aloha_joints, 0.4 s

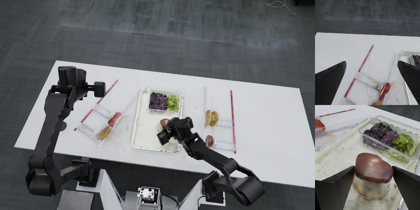R joints 38 77 24 15 2 1, 276 -78 90, 64 47 -61, 59 -81 0, 58. L joints 0 70 73 -45 0 0, 349 294 298, 74 1 -67, 2 -100 1, 86. Camera -91 -36 999, 46 3 -89, 9 -100 2
[0.007, 1.217, 1.278, -0.792, 0.003, -0.007, 1.00, 0.659, 1.340, 0.426, 0.263, 0.029, 0.022, 0.68]

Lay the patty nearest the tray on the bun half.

[0.007, 1.217, 1.278, -0.792, 0.003, -0.007, 1.00, 0.653, 1.387, 0.400, 0.337, 0.026, 0.018, 0.65]
